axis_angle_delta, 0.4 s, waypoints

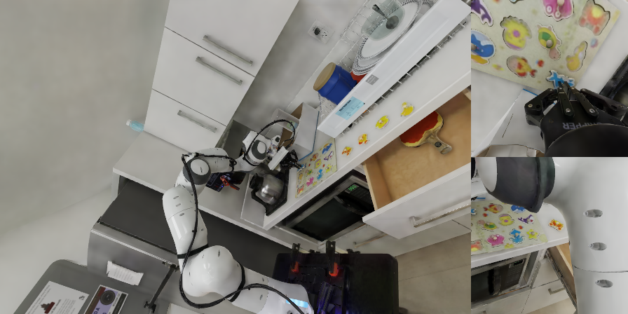R 660 209 27, -1 7 -100, -56 83 6, 11. Camera -26 -774 567, 49 86 -16, 31 -34 -89

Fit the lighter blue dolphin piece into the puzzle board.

position: 0.6 0.1 -0.1; rotation: 0.99 -0.03 0.15 0.5; gripper: 0.0
